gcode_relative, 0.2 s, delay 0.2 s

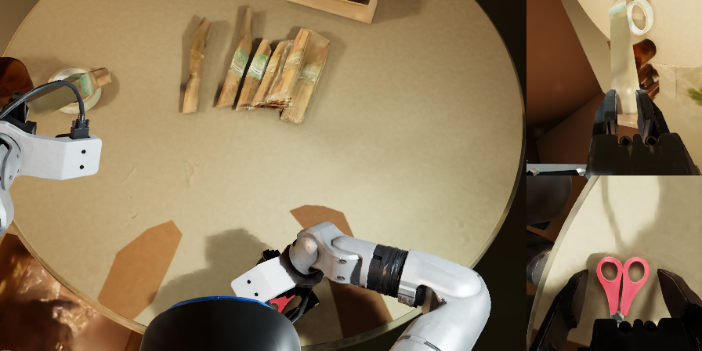R 182 -54 14, -22 35 -91, 87 50 -2, 75. L 366 283 262, 78 16 -60, -62 17 -76, 17. Camera -3 3 851, 43 -5 -90, -2 -100 5

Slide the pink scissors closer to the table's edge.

T1 G91 G1 X4.9 Y-7.2 Z22.2 A0.3 B-0.5 C-0.6 S76.0
T2 G91 G1 X5.4 Y16.3 Z-1.7 A-0.6 B0.0 C3.4 S0.0
